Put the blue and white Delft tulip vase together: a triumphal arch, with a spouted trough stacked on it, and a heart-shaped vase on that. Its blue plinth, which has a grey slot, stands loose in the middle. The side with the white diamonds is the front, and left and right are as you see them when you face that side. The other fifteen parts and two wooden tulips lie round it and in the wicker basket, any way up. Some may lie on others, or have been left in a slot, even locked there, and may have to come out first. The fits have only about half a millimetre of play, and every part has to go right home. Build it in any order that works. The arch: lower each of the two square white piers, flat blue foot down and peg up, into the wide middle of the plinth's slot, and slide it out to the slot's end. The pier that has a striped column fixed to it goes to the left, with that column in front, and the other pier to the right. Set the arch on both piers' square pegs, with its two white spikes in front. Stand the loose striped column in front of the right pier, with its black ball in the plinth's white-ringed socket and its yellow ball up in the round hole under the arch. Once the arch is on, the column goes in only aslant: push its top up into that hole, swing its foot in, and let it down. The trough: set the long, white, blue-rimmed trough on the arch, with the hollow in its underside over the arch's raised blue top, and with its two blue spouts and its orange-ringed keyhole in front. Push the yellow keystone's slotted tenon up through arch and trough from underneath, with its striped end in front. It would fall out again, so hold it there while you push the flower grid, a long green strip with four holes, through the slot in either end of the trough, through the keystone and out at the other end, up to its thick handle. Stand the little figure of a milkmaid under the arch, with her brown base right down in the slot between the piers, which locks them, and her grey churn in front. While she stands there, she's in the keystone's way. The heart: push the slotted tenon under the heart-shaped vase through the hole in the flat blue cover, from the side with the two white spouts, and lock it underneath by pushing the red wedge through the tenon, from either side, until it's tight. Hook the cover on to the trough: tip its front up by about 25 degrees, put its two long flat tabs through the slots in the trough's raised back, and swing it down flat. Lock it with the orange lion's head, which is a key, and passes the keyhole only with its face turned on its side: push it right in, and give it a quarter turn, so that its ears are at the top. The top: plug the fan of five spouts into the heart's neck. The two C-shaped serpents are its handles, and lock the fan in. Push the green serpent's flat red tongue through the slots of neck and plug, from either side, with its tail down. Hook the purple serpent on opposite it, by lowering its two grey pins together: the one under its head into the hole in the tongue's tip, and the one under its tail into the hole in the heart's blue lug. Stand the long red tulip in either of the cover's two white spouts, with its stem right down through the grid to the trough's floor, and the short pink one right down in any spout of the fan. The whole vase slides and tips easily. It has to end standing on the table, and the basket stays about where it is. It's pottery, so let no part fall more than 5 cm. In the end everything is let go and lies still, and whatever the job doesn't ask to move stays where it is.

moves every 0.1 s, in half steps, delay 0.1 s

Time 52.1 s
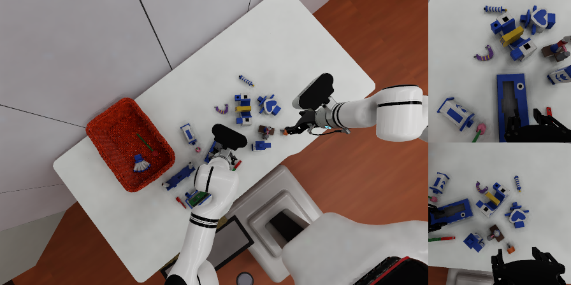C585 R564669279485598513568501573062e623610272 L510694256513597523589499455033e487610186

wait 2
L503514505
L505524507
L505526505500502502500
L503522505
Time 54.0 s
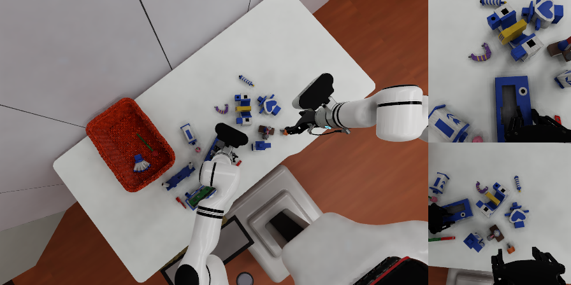C585 R564669279485598513568501573062e623610272 L511703258512597523589500454023e492613188

L500500500500500500478
L500500500500500500478
L503498505500490500490
L508498510500482500490
L512500510500482500490
L512500510500482500490
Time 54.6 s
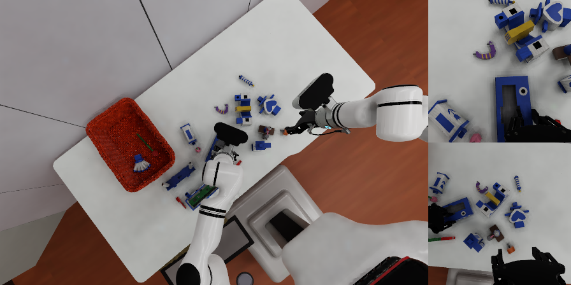C585 R564669279485598513568501573062e623610272 L512703259510597524593500463023e493613189

L509500508500492500490
L506500503
hold
hold
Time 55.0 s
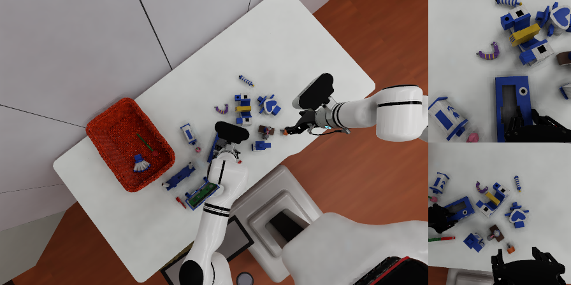C585 R564669279485598513568501573062e623610272 L512703260508597524595500468023e494613190

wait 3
L502500500500500500514
L502500500500500500511
L502500500500500500509
hold
hold
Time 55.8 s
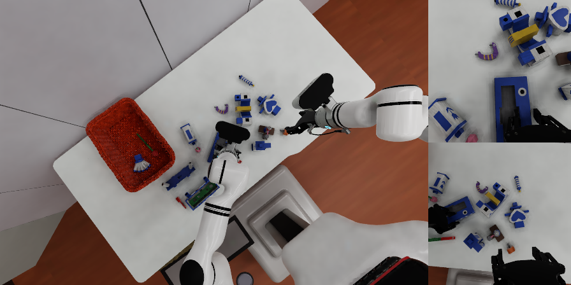C585 R564669279485598513568501573062e623610272 L513703260508597524595500468032e493613190

hold
L497488495
L495474493
L492454488
L489440484
L490462490
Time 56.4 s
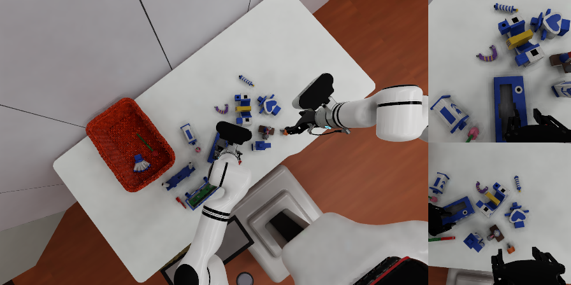C585 R564669279485598513568501573062e623610272 L513696259509597524595500468032e491612189

L491488496
L496500497
L496500497
L496500497
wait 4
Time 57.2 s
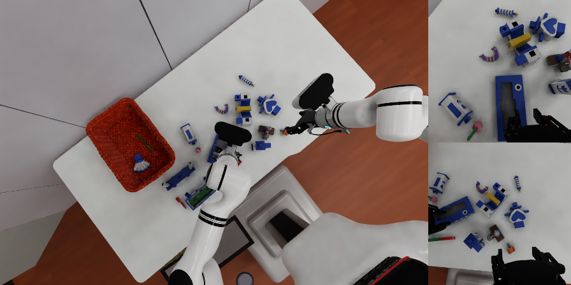C585 R564669279485598513568501573062e623611272 L512692258508597524595500468032e489610188

hold
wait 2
R496504497497516506486 L504492480498492487500
R491506492492530513486 L509486463498484475500
R488510488489532514492 L502486454495480471500
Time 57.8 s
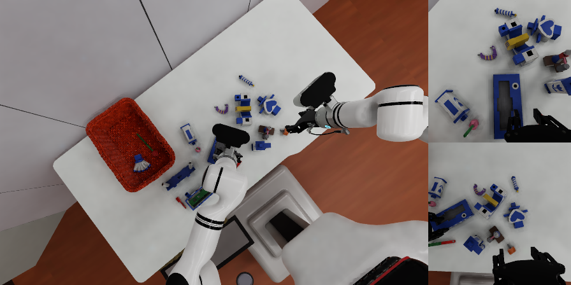C585 R564669279483598512576506565050e624612271 L514691254516596524596491473032e487611184

R490510488490532512500 L501486451493480470500
R488508486489532514500 L501484451493480472500
R488508486489532514500 L505486452493482472500
R488510486487532514500e516520480 L505486452491482472500
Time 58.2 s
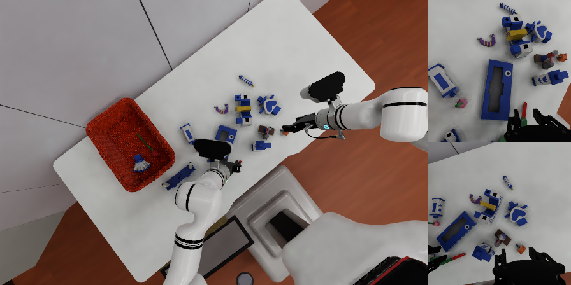C585 R562671278477597510587516547049e626617268 L515687246531592523595472485032e482613175

R488510488487530514500e514520480 L505486452491482472500
R490508488488530512500 L505484452489482472500
R488508488488532512500 L505484452487482471500
R488508488485532514500 L504486454487484471500
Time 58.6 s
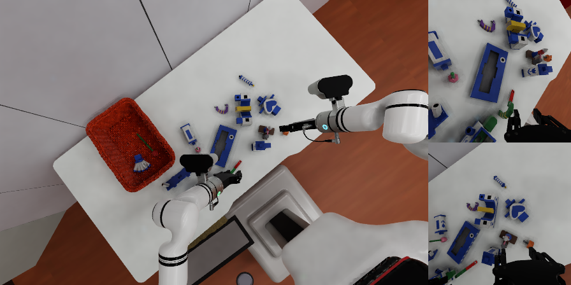C585 R560672276470595508593527523049e629621263 L517683236547585522588452500032e479615166

R488510488485532514500 L505486452487484471500
R490510488486532512500 L505484452485484471500
R488508486483530513500 L505486452485484473500
R488508488483530513500 L501492474491490484500e507512485
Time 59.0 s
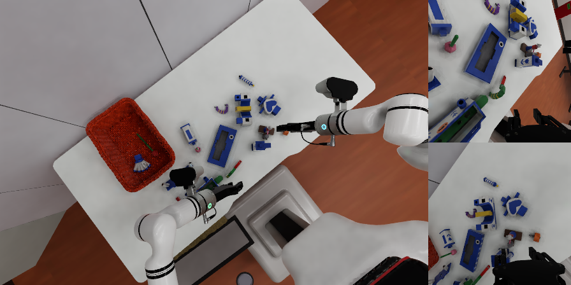C585 R558674274463593507593537497049e630626257 L519680227562576520575435514032e479617160

R488508488484532511500 L497500491497498495500e507510497
R488506486484530511500 L504502501
R488506486481530513500
R488508488481530513500
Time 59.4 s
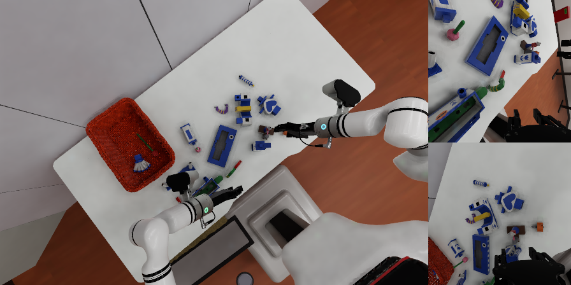C585 R555676271456590504584543469049e631631249 L518679224565573520571432518032e479618158

R488508488481530513500
R488508488480530511500
R488508488480530511500
R488508490479530513500e514506478
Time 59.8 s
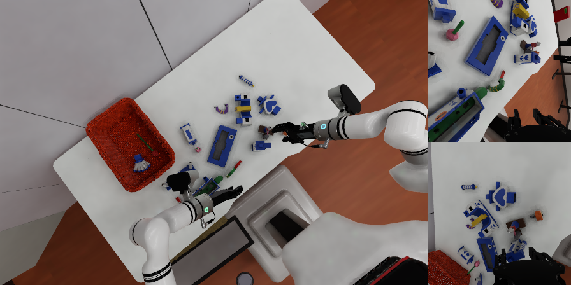C585 R553677269450587503573544448049e631634243 L519679225565573520571432518032e479618158

R490508488477530512500e520502481
R494508491478528508500
R492508490478528508500
R488508490478528510500
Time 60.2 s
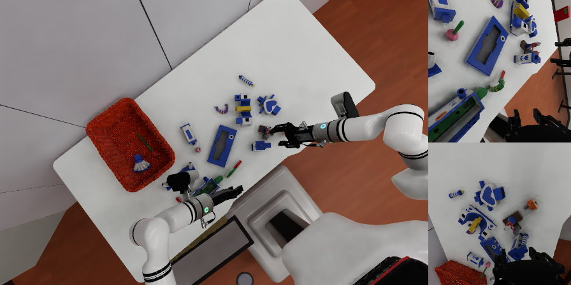C585 R551679267444583501556539427049e634635238 L519679225565573520571432518032e479618159

R490508490478528510500e520500481
R488508488476528510500e526496489
R495508493476526510500
R493508493476526510500
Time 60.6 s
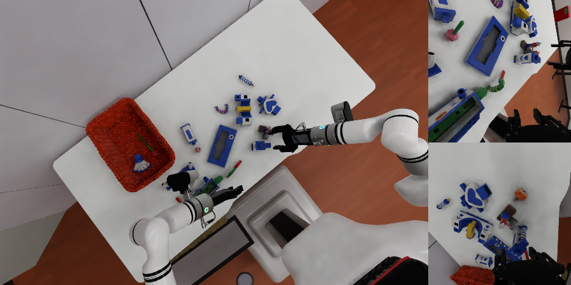C585 R549680265438579499537528412049e636636234 L519679225565573520571432518032e479618159

R490508490474526510500
R488506488474524510500e518496489
R488506488476526510500e526494492
R498506498487516504500
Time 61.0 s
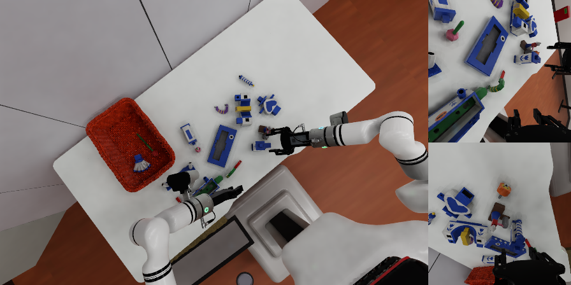C585 R546681263432574497518513402049e637637229 L519679225565573520571432518032e479618159

R499506496485514503500
R493506495480520509500
R493504493484516507500e521494496
R497500495493506503500e523490510
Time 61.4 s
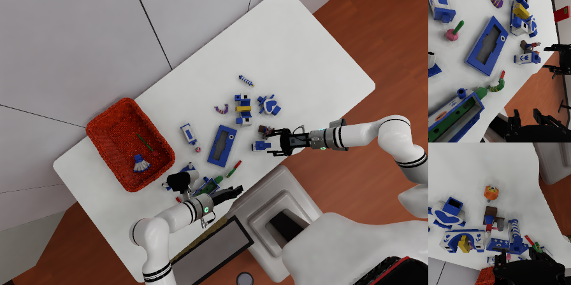C585 R545683262429570497506501400049e638636227 L519679225565573520571432518032e479618159

R503502505
hold
hold
hold
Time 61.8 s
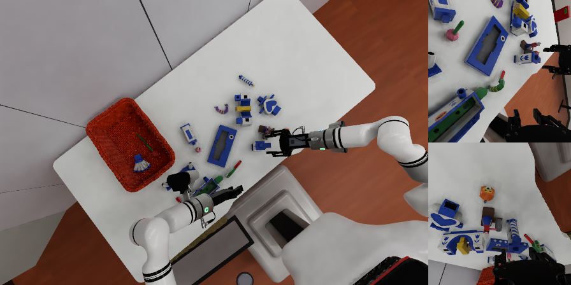C585 R545683262429570497504500400049e640636228 L519679225565573520571432518032e479618159

hold
R490510498
R482518499
R478516496
R482512497500502500500e509494516
R487508496e517490519
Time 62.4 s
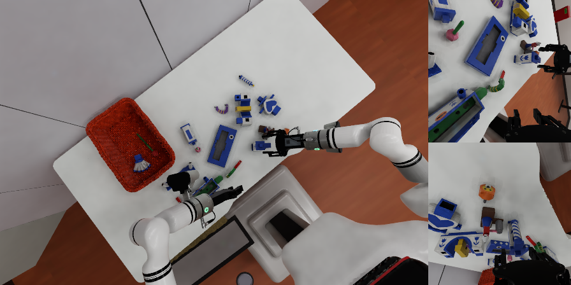C585 R541686261429570497503499400049e639636228 L519679225565573520571432518032e479618159

R495508503
R493510503
R490510498
R486510498e505494517
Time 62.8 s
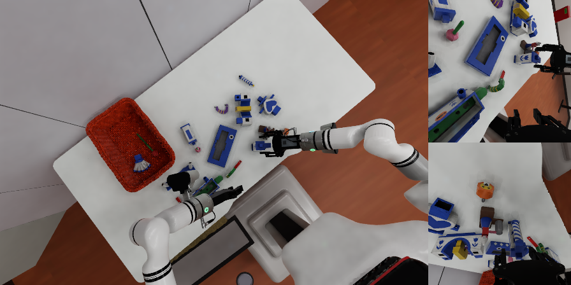C585 R540688262429571498503500400049e640635231 L519679225565573520571432518032e479618159

R488508498e511492520
R499504504
hold
hold
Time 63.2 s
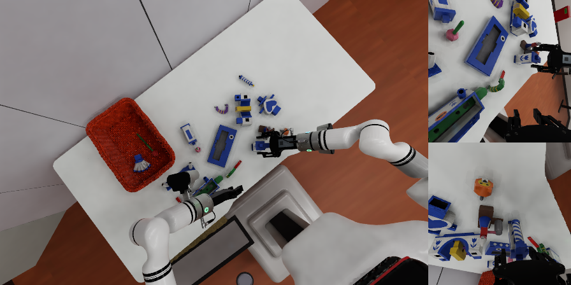C585 R539689262429570498503500400049e641634233 L519679225565573520571432518032e479618159

hold
R500500498500500500460
R500500498500500500460
R500500500500500500465
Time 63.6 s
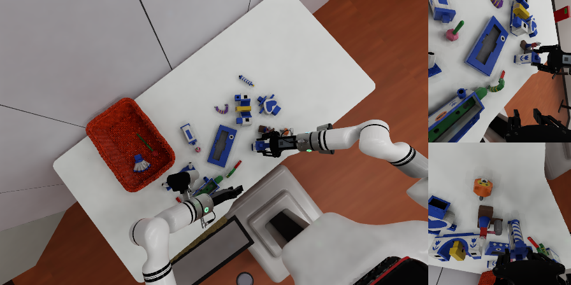C585 R539689261429570498504500400034e641634233 L519679225565573520571432518032e479618159

R500500500500500500469
R502500500500500500469
R502500500500500500469
R500482500
R500466500
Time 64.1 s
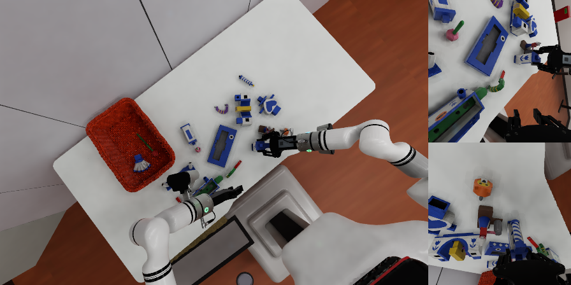C585 R539689261429570497503500400032e641634233 L519679225565574520571432518032e479618159

R500448502
R502438502
R500460502
R500488500
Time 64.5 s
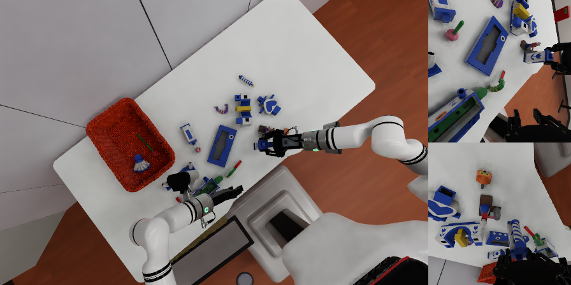C585 R539679261429570498503500400032e642633236 L519679225565574520571432518032e479618159

hold
hold
hold
R496500501512490500490
R494500501524478500490
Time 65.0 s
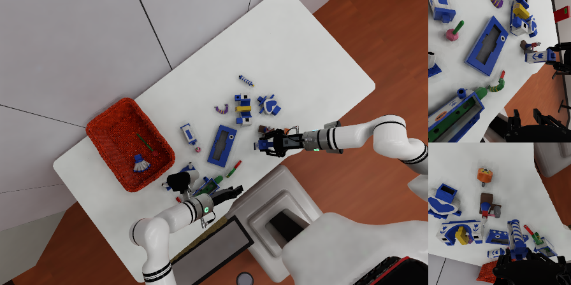C585 R539678261429570498505502400032e642633237 L519679225565574520571432518032e479618159

R492498501529474499490
R491498503529474499490
R491498503528474501490
R493500503526476501490
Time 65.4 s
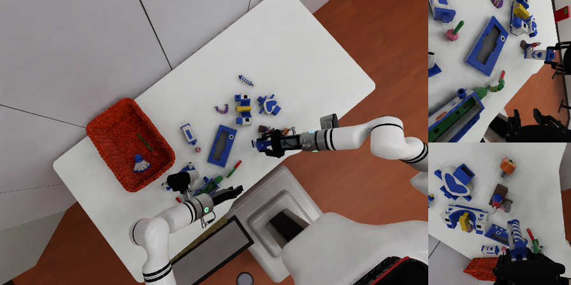C585 R537678261430571498524522405032e642632240 L519679225565574520571432518032e479618159

R493500503527476499490
R491500503529474499490
R491498503529474499490
R491500503527476499490
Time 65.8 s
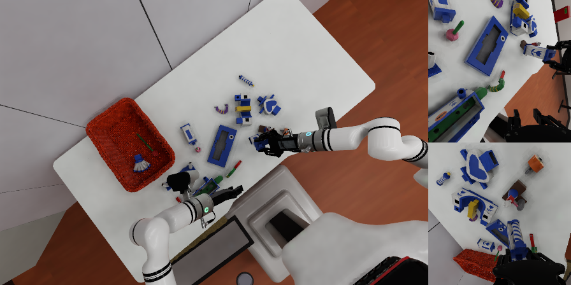C585 R536678261430572500541540418032e642630244 L519679225565574520571432518032e479618159

R491498503528474501490
R491498503528474501490
R493500505529476499490
R491500503529474499490
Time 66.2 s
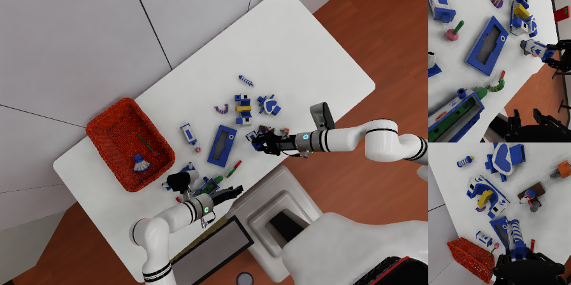C585 R534678261430572501555555437032e643628248 L519679225565574520571432518032e479618159

R491498503527474499490
R491498504527476499490e494498509
R491500503528474501490e495498505
R490500498526474501490
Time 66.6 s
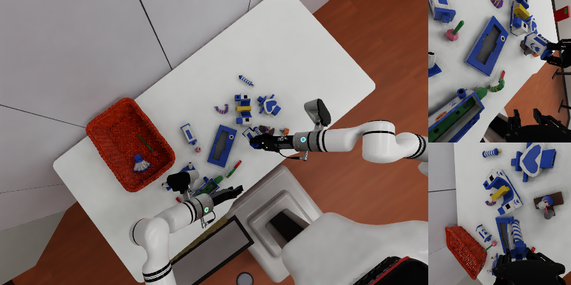C585 R532678262430572502567566466032e642626251 L519679225565574520571432518032e479618159

R492500501527476499490
R491498504529474499490
R491498503529474499490
R491498504529476499490
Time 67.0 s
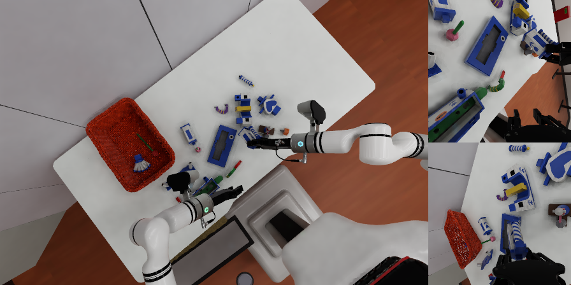C585 R531678262430572503571570490032e641624254 L519679225565574520571432518033e479618159

R492500501527474499490
R489498502527474499490
R491498504529474497490
R491498503529474497490
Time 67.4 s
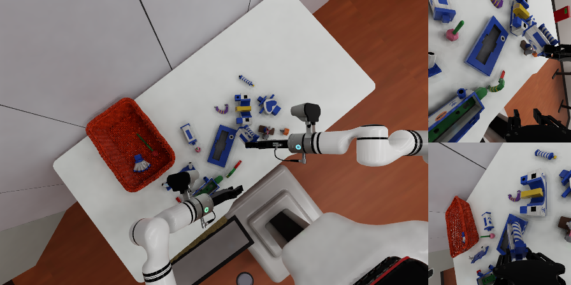C585 R529678262431572505571567521032e640622258 L519679225565574520571432518033e479618159

R491498503527474499490e492494511
R491498503527474499490e490494510
R492500501527476497490
R490498500529474497490
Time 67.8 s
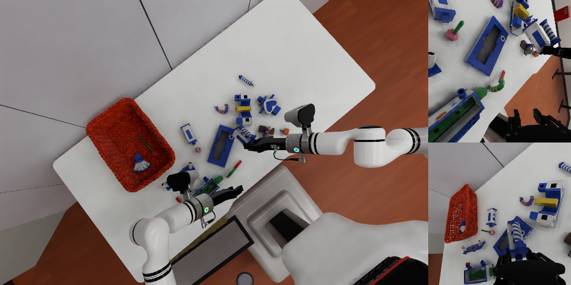C585 R528678262431572506567560544032e638620261 L519679225565574520571432518033e479618159

R489498502527474497490
R491498503527474499490
R491498504529474499490
R491498503529474497490
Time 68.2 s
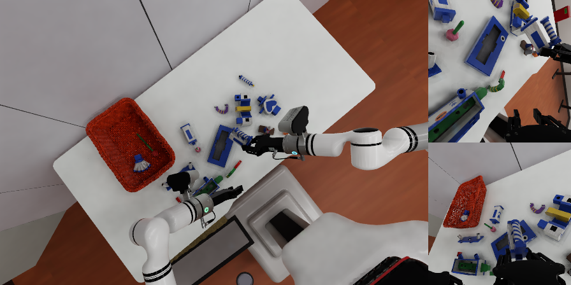C585 R526678262431572507556547568032e635617265 L519679225565574520571432518033e479618159

R489498502529474497490
R491498503527474497490
R491498503527474497490
R489498504529474497490e488494508
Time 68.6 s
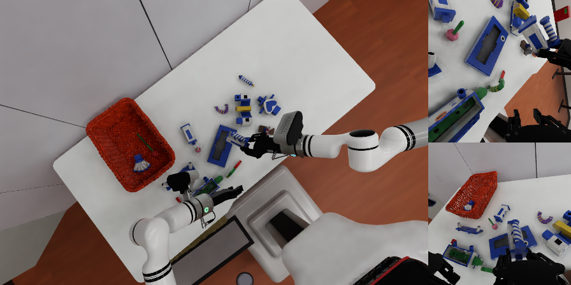C585 R524678262432572509540528587032e632614269 L519679225565574520571432518033e479618159

R489498502529474499490e489496506
R490498498525474498490
R492498501527474497490
R491498506529474497490
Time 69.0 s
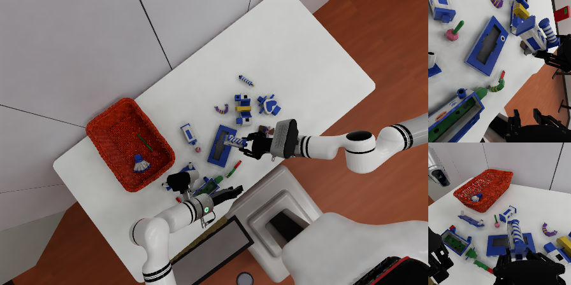C585 R522678262431572510524511596032e630612271 L519679225565574520571432518033e479618159

R491500503527474497490
R489498502527474497490
R494498501517484497490
R498496502504496499490
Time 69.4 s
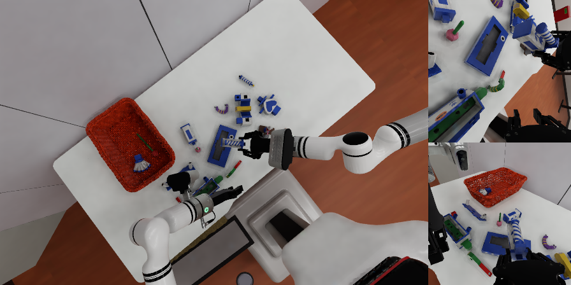C585 R521678262431572511506491599032e626608273 L519679225565574520571432518033e479618159

R500498502e503508494
Re505510493
R501502496
hold
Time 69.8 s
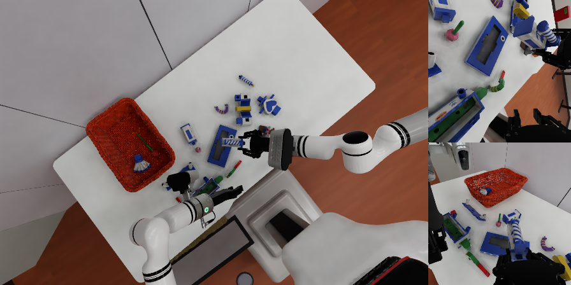C585 R521677263432572511506490599032e626608273 L519679225565574520571432518033e479618159

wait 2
R496500497513488498490
R492500499523478496490
R490498500527474497490
R489498506527474495490
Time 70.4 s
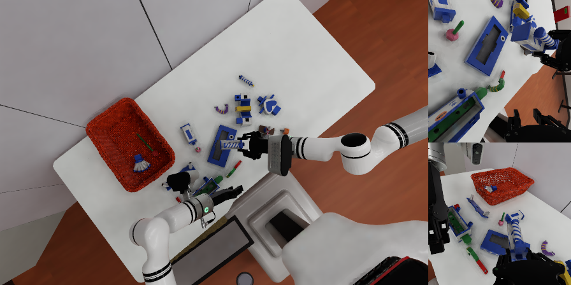C585 R520678262432572511495480598032e624607274 L519679225565574520571432518033e479618159

R491498504527474495490
R489496504529474495490
R491498504527474495490
R491498504527474495490
